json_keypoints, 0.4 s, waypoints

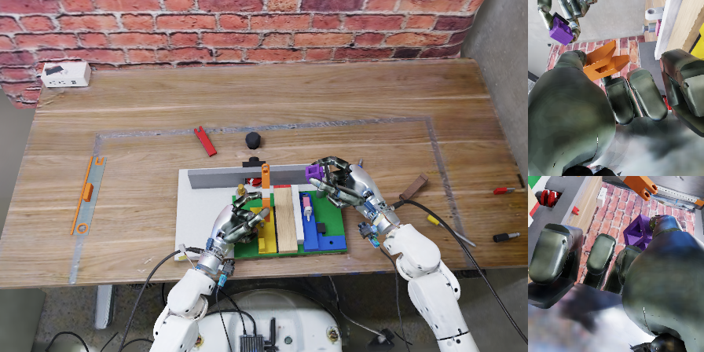R 474 -114 259, 29 89 36, -91 14 39, 30, tips 41 -141 240, 42 -183 241, 32 -140 150, 53 -143 142, 67 -149 120. L 443 -4 173, 24 -87 44, 88 0 -48, 27, tips -6 148 237, -7 189 237, 4 149 142, 22 154 132, 41 162 118. Camera 0 22 1123, 48 -2 -88, -5 -100 0
{"right": {"points": [439.7, -220.7, 216.8, 497.3, -117.5, 249.5, 451.6, -110.6, 269.3], "thumb": [41.2, -140.8, 239.6], "index": [42.1, -183.1, 241.0], "middle": [31.6, -140.3, 150.0], "ring": [53.2, -143.4, 142.3], "little": [67.0, -149.2, 119.7]}, "left": {"points": [414.2, 99.9, 120.1, 463.5, -4.1, 161.6, 421.9, -4.1, 184.1], "thumb": [-6.0, 148.2, 236.9], "index": [-7.2, 189.1, 236.8], "middle": [4.1, 149.1, 142.0], "ring": [22.1, 153.6, 132.4], "little": [40.8, 162.1, 118.0]}}

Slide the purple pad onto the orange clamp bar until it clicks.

{"right": {"points": [451.1, -159.4, 220.5, 496.2, -62.0, 275.1, 478.1, -60.4, 283.5], "thumb": [41.1, -140.3, 239.8]}, "left": {"points": [414.4, 100.0, 120.4, 451.6, -4.0, 168.3, 434.0, -4.0, 177.8], "thumb": [-6.3, 147.5, 237.2], "index": [-7.1, 189.0, 236.8], "ring": [22.1, 153.5, 132.5]}}
